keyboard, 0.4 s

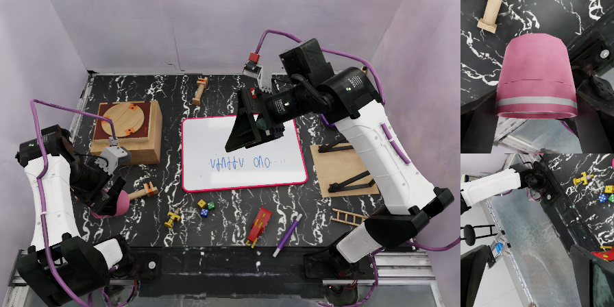R 24 540 346, -84 54 -2, 44 71 54, 91. L -324 763 302, 31 94 11, 75 -17 -64, 76. Camera 930, 1 86 51, 100 -1 0

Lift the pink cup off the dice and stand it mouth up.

L> a48 f30 s5 k9 j13 x40
